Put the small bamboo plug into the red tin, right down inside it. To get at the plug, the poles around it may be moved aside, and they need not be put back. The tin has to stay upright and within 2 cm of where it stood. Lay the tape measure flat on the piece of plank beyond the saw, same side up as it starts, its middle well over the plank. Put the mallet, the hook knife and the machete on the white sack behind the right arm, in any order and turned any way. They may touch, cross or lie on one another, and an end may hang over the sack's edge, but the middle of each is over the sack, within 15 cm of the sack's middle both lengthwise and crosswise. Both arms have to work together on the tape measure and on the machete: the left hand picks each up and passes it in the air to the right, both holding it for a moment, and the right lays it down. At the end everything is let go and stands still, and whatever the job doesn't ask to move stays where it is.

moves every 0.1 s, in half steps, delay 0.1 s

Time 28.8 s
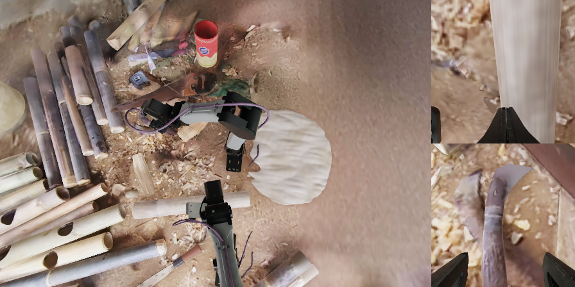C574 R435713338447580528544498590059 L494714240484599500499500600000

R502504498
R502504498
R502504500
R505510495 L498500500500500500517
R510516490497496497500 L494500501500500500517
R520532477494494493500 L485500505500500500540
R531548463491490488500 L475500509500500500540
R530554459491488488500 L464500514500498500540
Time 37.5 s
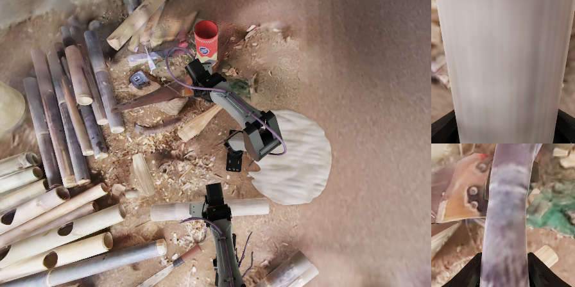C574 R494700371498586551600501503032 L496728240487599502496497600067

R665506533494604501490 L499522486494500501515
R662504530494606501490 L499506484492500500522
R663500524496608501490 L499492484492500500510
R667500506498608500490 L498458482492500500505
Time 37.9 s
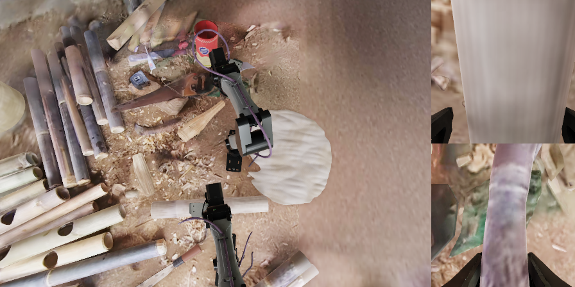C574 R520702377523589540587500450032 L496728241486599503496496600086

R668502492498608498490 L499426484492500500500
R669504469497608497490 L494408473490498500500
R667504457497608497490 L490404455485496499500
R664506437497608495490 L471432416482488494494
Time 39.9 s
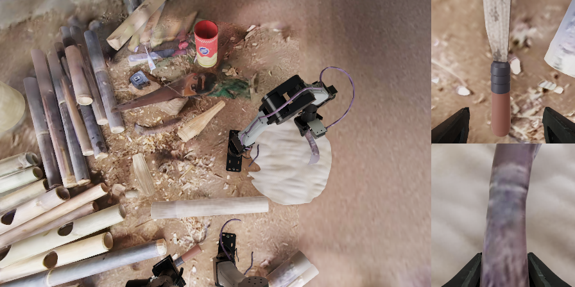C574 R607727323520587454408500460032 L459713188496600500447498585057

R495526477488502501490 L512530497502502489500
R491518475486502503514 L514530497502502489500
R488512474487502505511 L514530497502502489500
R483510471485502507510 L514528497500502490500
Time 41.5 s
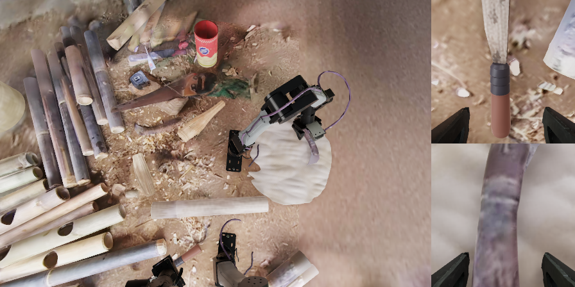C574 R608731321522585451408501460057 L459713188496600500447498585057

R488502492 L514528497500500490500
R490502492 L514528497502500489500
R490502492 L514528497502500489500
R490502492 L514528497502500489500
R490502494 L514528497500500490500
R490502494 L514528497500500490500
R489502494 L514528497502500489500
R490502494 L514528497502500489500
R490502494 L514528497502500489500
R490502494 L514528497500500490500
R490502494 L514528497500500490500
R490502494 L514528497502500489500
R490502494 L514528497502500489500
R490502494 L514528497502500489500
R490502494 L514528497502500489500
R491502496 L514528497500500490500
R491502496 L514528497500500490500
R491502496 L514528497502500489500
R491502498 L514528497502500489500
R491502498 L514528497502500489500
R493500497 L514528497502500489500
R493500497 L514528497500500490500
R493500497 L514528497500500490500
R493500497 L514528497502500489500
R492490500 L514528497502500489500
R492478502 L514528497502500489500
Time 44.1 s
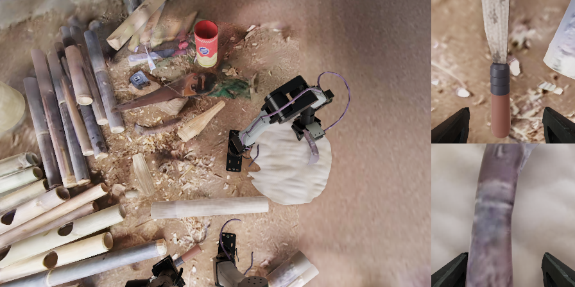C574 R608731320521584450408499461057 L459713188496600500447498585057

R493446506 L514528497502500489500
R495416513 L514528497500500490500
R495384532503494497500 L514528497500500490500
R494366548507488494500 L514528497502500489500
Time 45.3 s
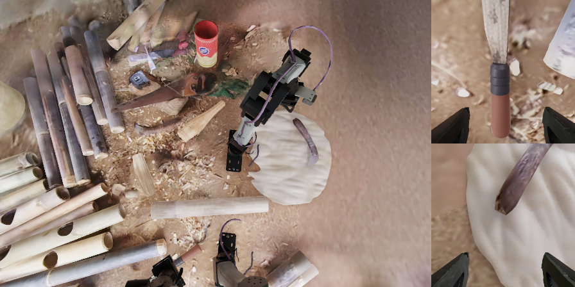C574 R588706349536587467447490415057 L459713188496600500447498585057

R360476629517388511500 L514528497502500489500
R352476618519386510500 L514528497500500490500
R340476603519384510500 L514528497500500490500
R333476590519384510500 L514528497500500490500
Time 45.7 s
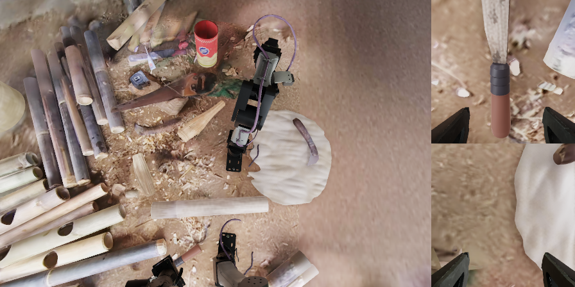C574 R565704366541591491503489401057 L459713188496600500447498585057

R324474573519382510500 L514528497502500489500
R317474563519380510500 L514528497502500489500
R314474541519378510500 L512524497500500492500
R311472525521376510500 L508518498
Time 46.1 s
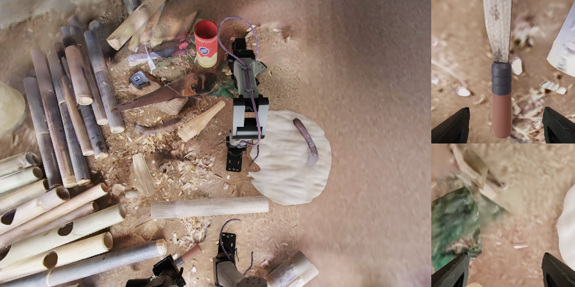C574 R535703373532593518566492426057 L459714188497600500447499585057

R310472503521374510500 L508518498
R309468489523372511500 L508518498
R311468470523374513500 L508518498
R314466457524374515500 L510518498501500494500
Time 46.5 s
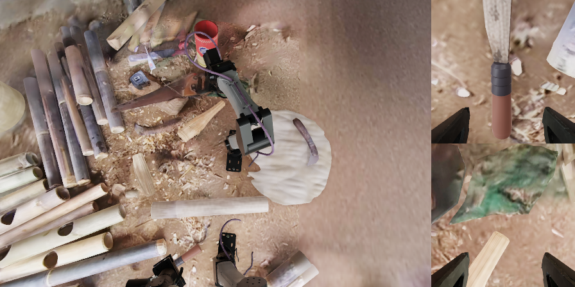C574 R508702369512593535598494481057 L459715188497600500447499585057

R311464451522380516500 L510518498501500494500
R309460452520386516500 L510516498501502494500
R302458457516400517500 L510516498501500494500
R297454463513410520500 L510516498501500494500
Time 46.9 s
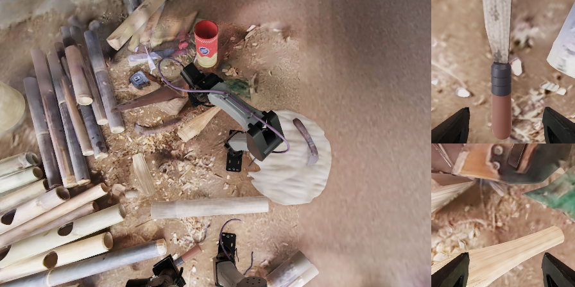C574 R484701358488592537591495541057 L459715188497600500447499585057

R289450464511420522506 L510516498501500494500
R288448456509426525506 L510516498501500494500
R294456439506430525505 L510516498501500494500
R297462424504432526500 L508514498
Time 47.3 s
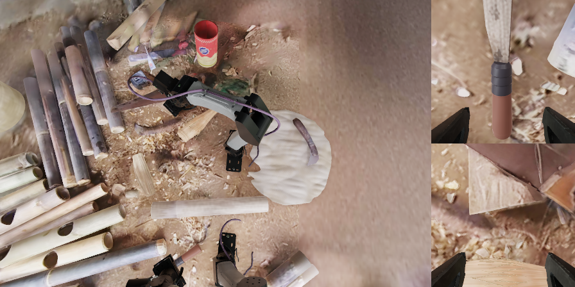C574 R457700350475593529567495574063 L460715188498600500447499585057

R307468405501436524500 L503510497
R312472392501436524500 L500504498
R324476377499438525505
R334482367497440525505
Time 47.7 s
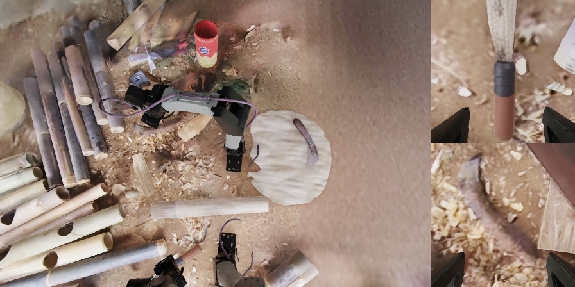C574 R433702336468593518540496592066 L460717188500600500447500585057

R347486353495440526505
R355490343495442524500
R368492335493442524500
R374496327493444524500
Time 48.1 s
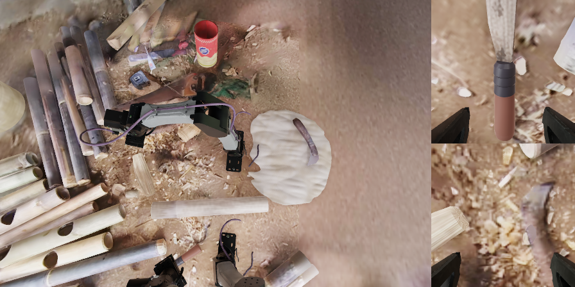C574 R415706315464593508512496599071 L460717188500600500447500585057

R391500321491444523505
R402504315491446523505
R417510319490448519505
R429514327489452517500
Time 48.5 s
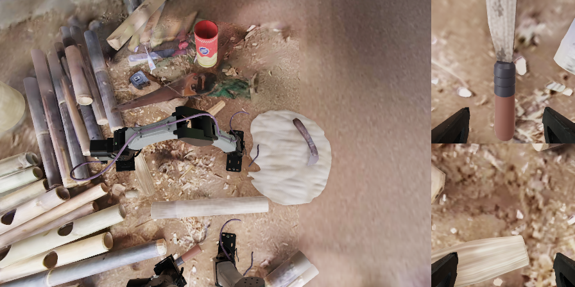C574 R404713290463593497485497599076 L460717188500600500447500585057

R442516355488462513500
R451516380490468510500
R460506411490478510500
R465496432490484508500
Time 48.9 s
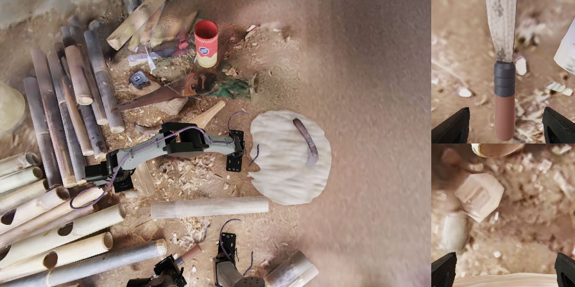C574 R399720272466594491468498595078 L460717188500600500447500585057

R472484447490488510500
R472478455488490513500
R475476458488490513500
R475476458488490513500
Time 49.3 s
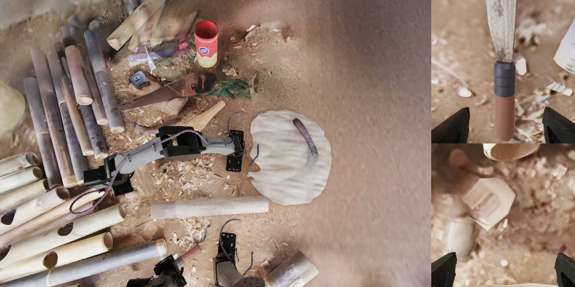C574 R398722270468594491466498594078 L460717188500600500447500585057

R475476458488490513500
R475476458488492513500
R474476457488492513500
R473476459488492513500
R472476457488492513500
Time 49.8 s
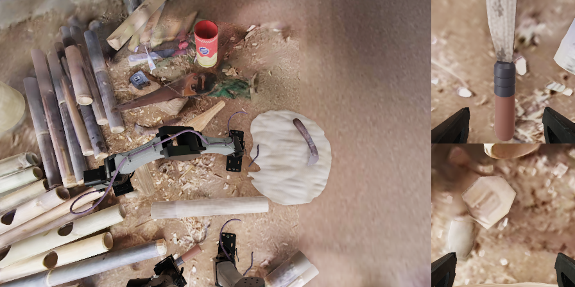C574 R399722270468594491465497594078 L460717188500600500447500585057

R472476457488492513500
R472478457488492513500
R475478458488492513500
R475478458488492513500
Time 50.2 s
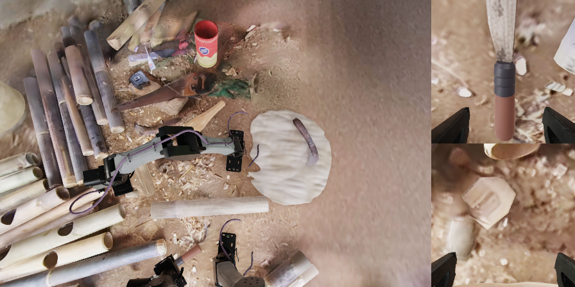C574 R399722270469594491465497594078 L460717188500600500447500585057

R473478459488492513500
R472478457488492513500
R472478457488492513500
R472478457487492515500
R475478458489492515500
R475478458488492513500
R475478458488492513500
R475478458488492513500
R475478458488492513500
R475478458489492515500
R475480462488492513500
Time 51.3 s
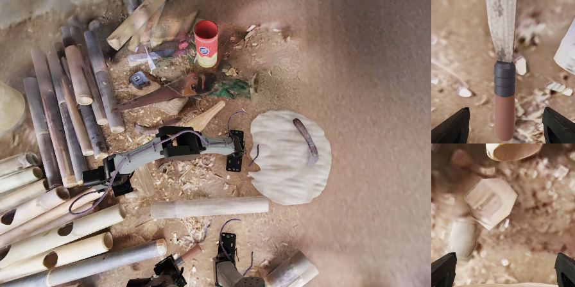C574 R398722269468594490465498594078 L460717188500600500447500585057

R479484472490494510500
R482486483493496508500
R482488485493498508500
R483490487495498507500
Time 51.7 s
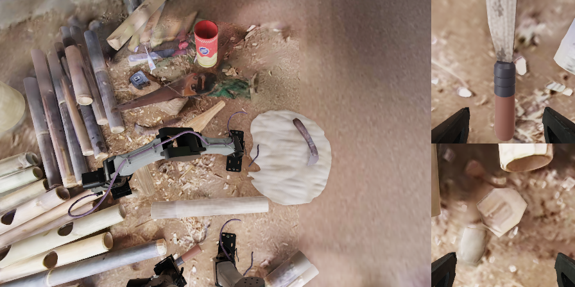C574 R397721267466593487463500593078 L460717188500600500447500585057

R485492489495498507500
R485492489495498507500
R481498486497498505500
R476506483
R464524477500496498500
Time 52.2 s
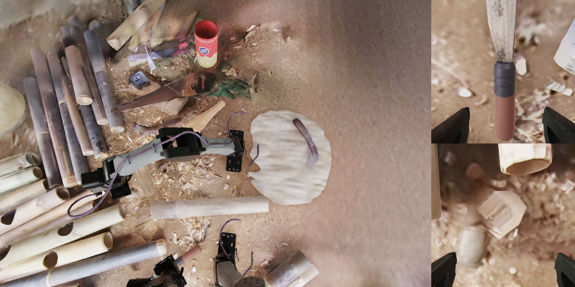C574 R396721266466593487463499593078 L460717188500600500447500585057

R459542472502494491500
R461548472502494491500
R476552477502494489500
R492546483502494491500
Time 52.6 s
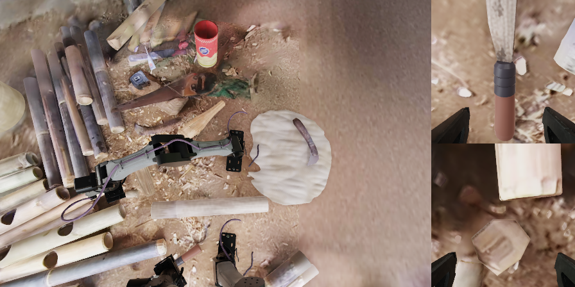C574 R389728263469594488462500592078 L460717188500600500447500585057

R493536485
R493528487
R491524488
R489522486
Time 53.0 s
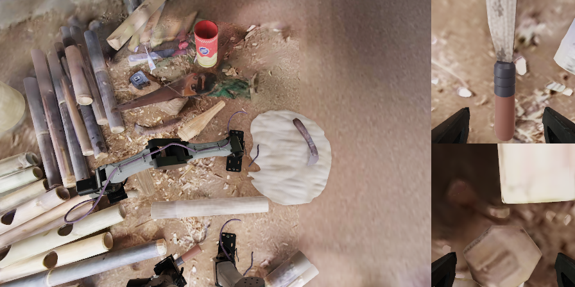C574 R389734263473596489461500592078 L460717188500600500447500585057

R487522487497498505500
R489520486497498505500
R491516488
R495518489
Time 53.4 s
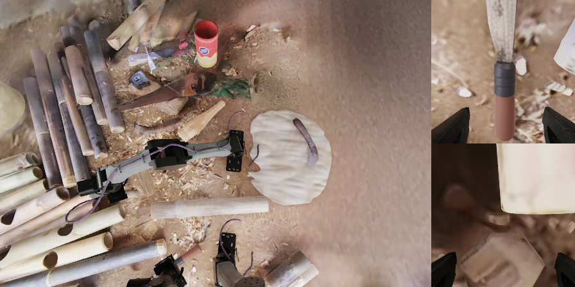C574 R388736262472595488461500592078 L460717188500600500447500585057

R498518490
R500518490
R500518492
R502518491
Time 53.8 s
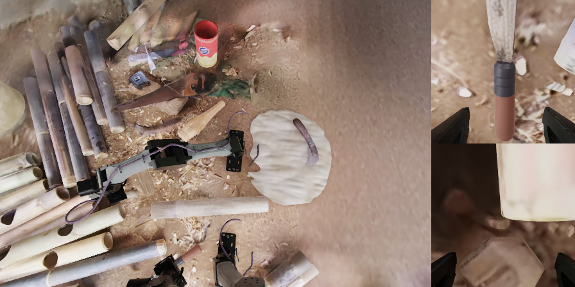C574 R387736262471595488461500592078 L460717188500600500447500585057

R503518493500498498460
R505518493500498498460
R505518495500498498473
R505518497500498498474
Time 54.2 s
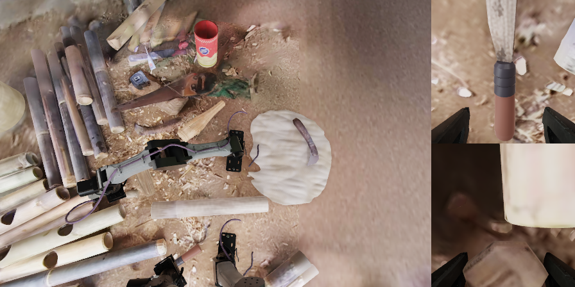C574 R387736261470595487460500592060 L460717188500600500447500585057

R505516497500500498474
R505518497
R505518497
R507518496
R507518496
R507518496
R507516496
R508514498
R508496498
R508480500
R509448504
R508416508
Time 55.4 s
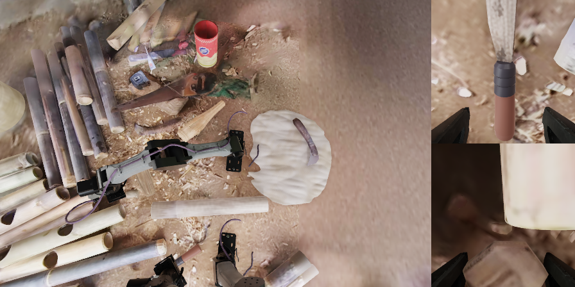C574 R387736262471595487460500592060 L460717188500600500447500585057

R509388514495498507490
R515372523493498516490
R532362534488498527490
R531348540482500541490
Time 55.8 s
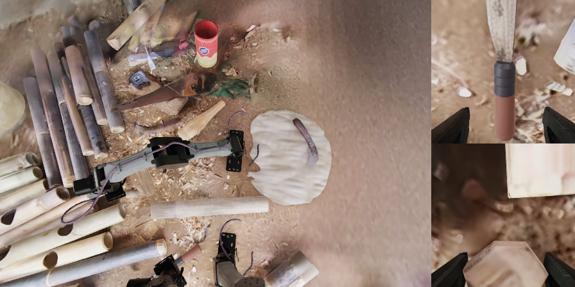C574 R391727263473595487459500591060 L460717188500600500447500585057

R512362538481502543490
R489380525481500545490
R475418508485498534490
R480450500489498523490
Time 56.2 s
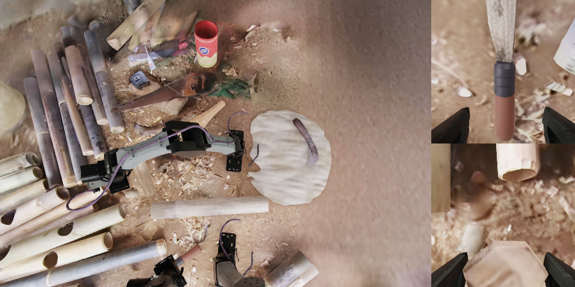C574 R398712269460590482460500592060 L460717188500600500447500585057

R481460498491498516490
R484460501493500514490
R486460503495500513490
R489462505495500513490
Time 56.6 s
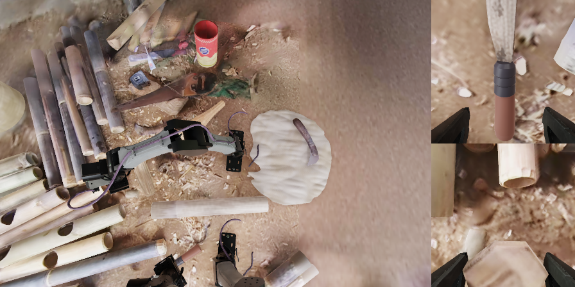C574 R397711268457588480459501591060 L460717188500600500447500585057

R489462505494500511490
R489462505494500511490
R489458505494500511490
R489458505494500511490
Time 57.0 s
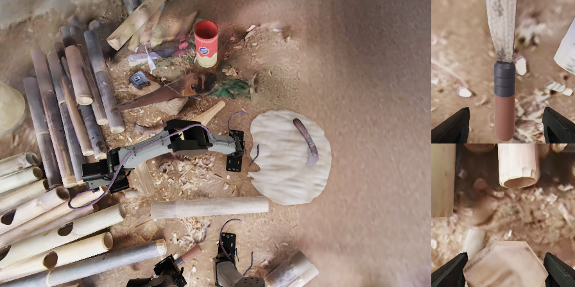C574 R397711268457588480459501591060 L460717188500600500447500585057

R489458505494500511490
R489458505494502511490
R489458505494502511490
R489460505496502511490
R488460503496500511490
R488460503496500511490
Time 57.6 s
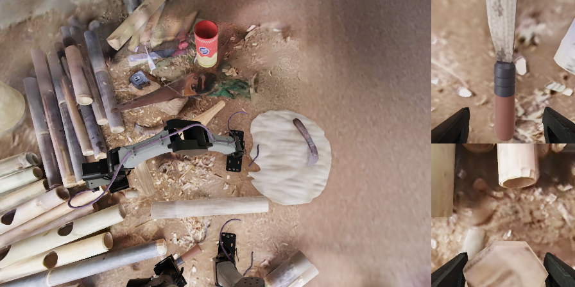C574 R397711269457588480459501591060 L460717188500600500447500585057

R488460503496500511490
R488460503496500511490
R488460503496500511490
R490462502496502511490
R490470500496500509490
R493482497497500507490
R495494497
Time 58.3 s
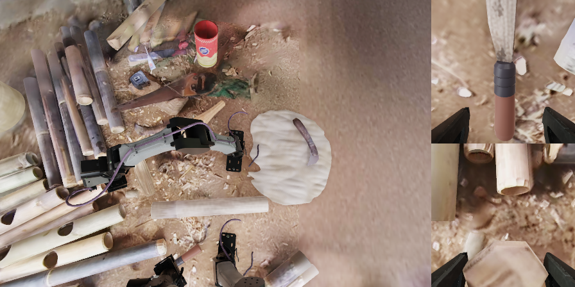C574 R396707269454586479459501591060 L460717188500600500447500585057

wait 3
R501494512500504500490 L500508500
R502488528500508500490 L500516500
R511470567500520502490 L502538498
R522456602500530502490 L502556498
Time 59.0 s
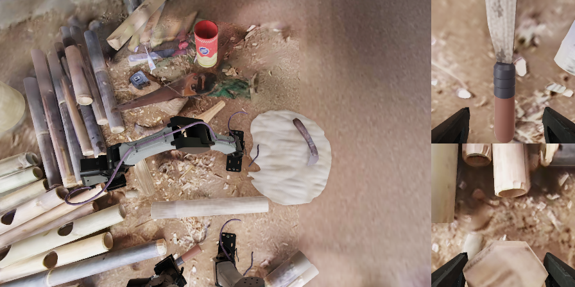C574 R395705271452585479460500592060 L460718188500600500447500585057

R540448637500540500490 L497566497
R552448652500548498490 L491568496
R567458657501552494490 L485558497499500506500
R579466655500554492490 L483552498500500508500
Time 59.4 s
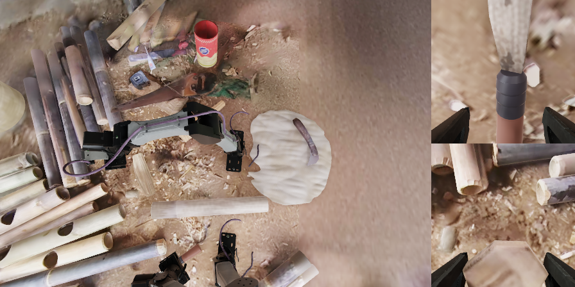C574 R398694289445582486475500597060 L462727188503600500447502585057

R594474647500554492490 L483538498500502508500
R603478643500554492490 L485530497500502508500
R614482637500556492490 L487518499499502506492
R619482632498558492490 L490512500499502504492
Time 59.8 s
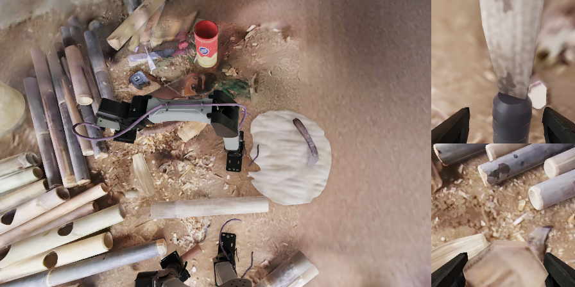C574 R412683317441581503506500600060 L461735187501600500446501584055

R613490631498558492490 L494508499500502502469
R603494633498558490490 L498506500500502502472
R583502646498556490490 L500504502500502500469
R568508653498554490490 L502504500500502500478
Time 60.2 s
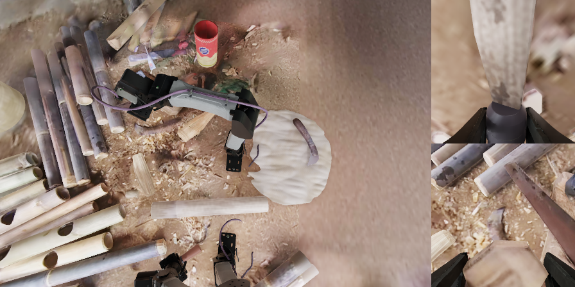C574 R428676339442579520534501594060 L460735187500600501446499584029

R558502661498552492490 L502498500500502500472
R548496663499550494490 L502492500500502500472
R554504662497548495490 L502466500500502500472
R565512658496546493490 L502440500
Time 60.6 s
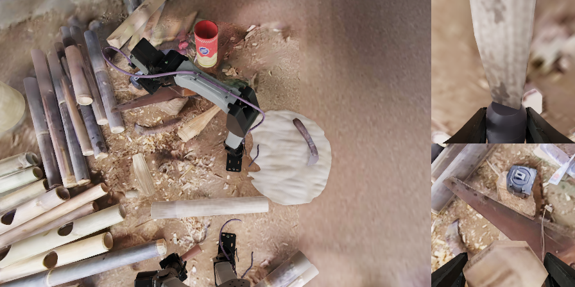C574 R437672363449579534557501582060 L460735187500600501446499584029

R580514650496544493490 L502398500
R587512645497544495490 L496368499
R598514638495542495490 L495364513
R605516633495540495490 L504374530499506496490
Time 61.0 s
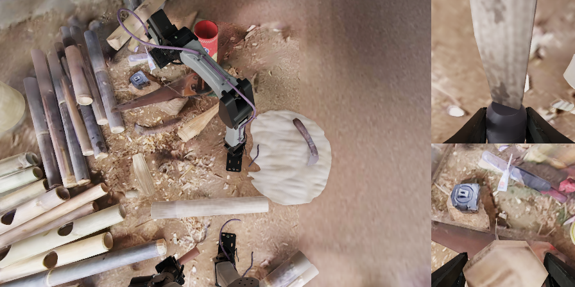C574 R450669389459578547576501565060 L459725187498600501447499585029

R613520625495540495490 L511406567500510490490
R619522615495538495490 L507426599500514490490
R623524604493536495490 L496448624498514492490
R626524599493534495490 L485462636499510494490
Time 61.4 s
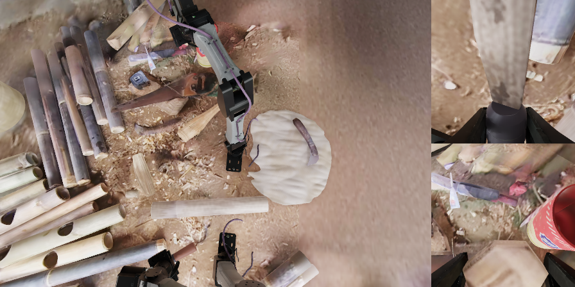C574 R472667413473576558591501542060 L456708199498600501456498590029

R607526579493528495490 L476468642500508498490
R587530561491522496490 L470468644500506500490
R548532534491512496490 L468466644500506502490
R521532520491506498490 L469466646500508502490
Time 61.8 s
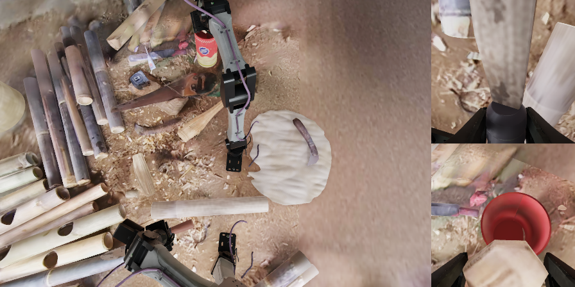C574 R491666426483576563597500525060 L452705223501600500467500594029

R504534509491502498490 L471466646500510502490
R499534506491500498490 L472466645500510502490
R499534506491500498490 L477468630500510500490
R500534508491500498490 L483470616498510500490
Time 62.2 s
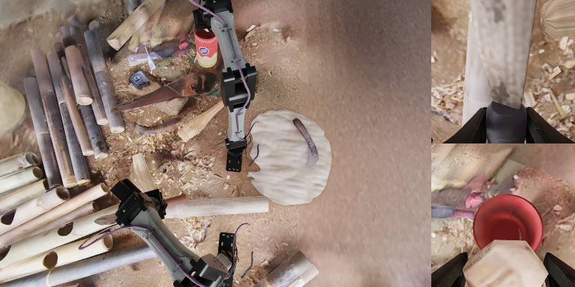C574 R493666427484576563597500524060 L445703249500600501476499597029

R500534508491500498490 L493474581498508498490
R500534508491502496490 L501476553498506498490
R502534508491502496490 L509478521
R502534508491502496490 L511480504
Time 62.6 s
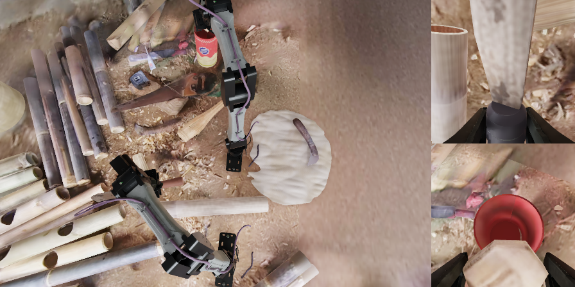C574 R493666427484576563597501525060 L442701263499600502481498598029

R500534508491502498490 L510482500
R500534508491500498490 L510484500
R500534508491500498490 L507484503
R500534508491502498490 L505484505
